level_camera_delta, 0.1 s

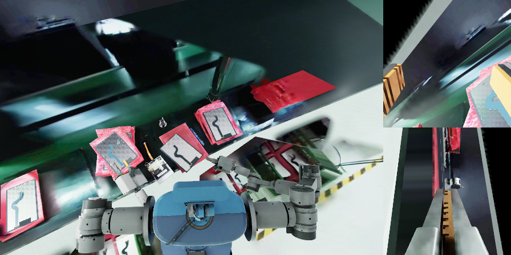R 91 1191 449, -93 3 38, -1 -100 5, 0. L -366 985 347, -61 -16 78, 48 70 53, 58. Camera 1202, -1 87 49, 100 1 0

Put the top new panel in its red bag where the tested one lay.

R496500505500500500500 L500500500500500500499
